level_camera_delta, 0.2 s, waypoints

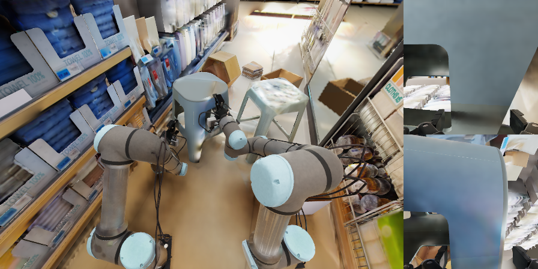R 64 535 749, -29 0 96, 0 -100 0, 88. L -169 761 795, 37 12 92, -4 99 -11, 87. Camera 969, 0 73 68, 100 1 0

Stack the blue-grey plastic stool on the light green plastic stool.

R498501507500500500499 L503501507500500500500
